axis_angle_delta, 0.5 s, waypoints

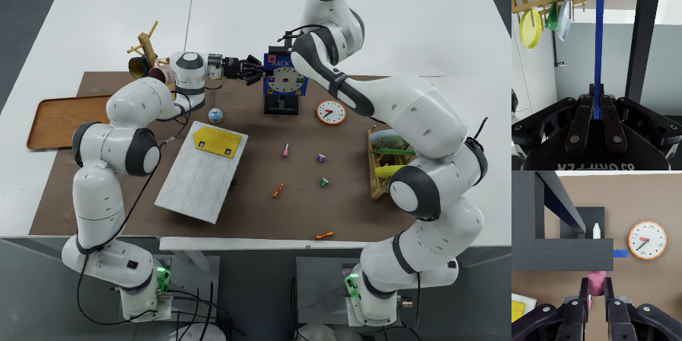R 616 -148 361, 30 1 -96, -3 -100 -2, 17. L 656 -36 280, -3 -100 -8, 100 -3 -3, 8. Camera -168 -4 1145, 44 1 -90, 2 -100 0

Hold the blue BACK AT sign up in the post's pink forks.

right position: 1.3 0.0 -0.1; rotation: 0.55 -0.83 0.12 0.7; gripper: 0.0
left position: 0.0 0.0 0.0; rotation: -0.01 1.00 0.01 0.1; gripper: 0.0
